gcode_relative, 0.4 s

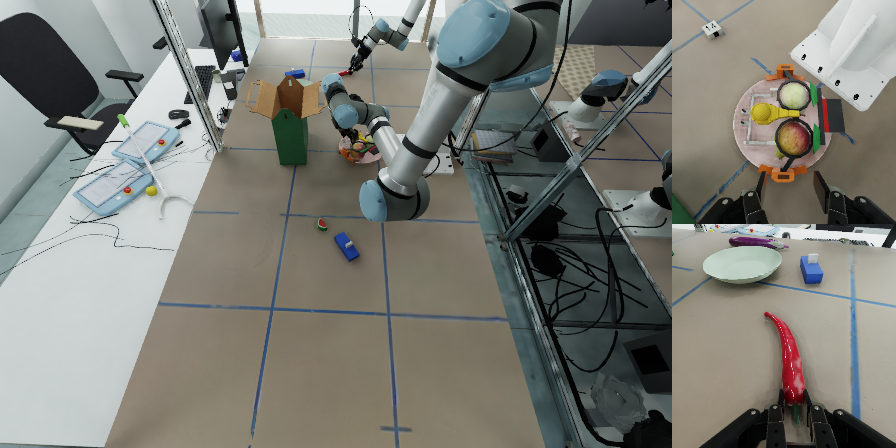R 342 -723 17, 57 18 -80, 30 -95 0, 25. L 353 66 136, -24 -21 -95, -67 74 1, 61. Camera 388 1115 996, 1 -56 -83, -100 -3 1

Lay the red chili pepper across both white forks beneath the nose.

T1 G91 G1 X-0.1 Y0.0 Z61.7 A0.2 B-0.1 C0.0 S0.4
T2 G91 G1 X0.0 Y0.0 Z0.0 A0.0 B0.0 C0.0 S61.6
